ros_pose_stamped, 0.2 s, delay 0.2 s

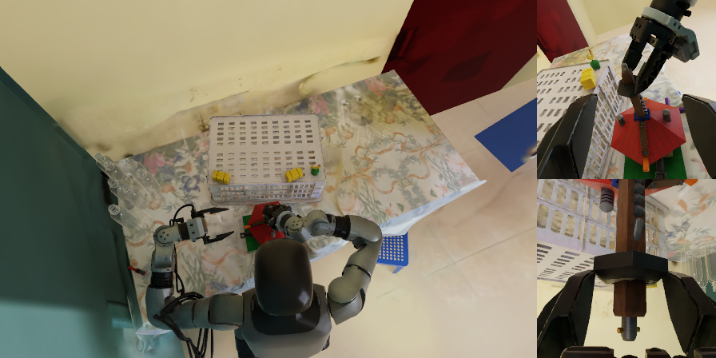R 287 15 231, 59 39 -71, -56 83 -1, 46. L 236 143 308, 23 -96 -16, -94 -17 -29, 60. Camera -43 47 1163, 43 -3 -90, -6 -100 0
right_pose: {position: {x: 0.2870, y: 0.0148, z: 0.2315}, orientation: {x: -0.274, y: 0.883, z: 0.109, w: 0.366}}
right_gripper: {position: 0.0457}
left_pose: {position: {x: 0.2360, y: 0.1432, z: 0.3082}, orientation: {x: 0.521, y: -0.558, z: 0.562, w: 0.320}}
left_gripper: {position: 0.0603}

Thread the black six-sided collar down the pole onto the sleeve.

right_pose: {position: {x: 0.2975, y: 0.0160, z: 0.2291}, orientation: {x: -0.261, y: 0.878, z: 0.106, w: 0.388}}
right_gripper: {position: 0.0000}
left_pose: {position: {x: 0.2360, y: 0.1431, z: 0.3081}, orientation: {x: 0.521, y: -0.557, z: 0.562, w: 0.320}}
left_gripper: {position: 0.0605}
